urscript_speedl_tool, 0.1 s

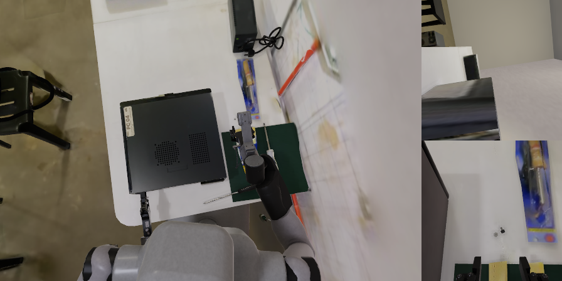R 113 1057 267, -9 72 68, 99 0 14, 42. L -235 987 11, -18 0 98, 11 -99 2, 6. Camera 1154, 0 98 20, 100 0 0

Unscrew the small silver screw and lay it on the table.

speedl(in_tool([0.000, 0.000, 0.000, 0.00, 0.00, 0.00]), a=5) # right
rq_move(99) # right
speedl(in_tool([-0.001, -0.001, -0.004, 0.03, 0.01, -0.47]), a=5) # left
rq_move(255) # left
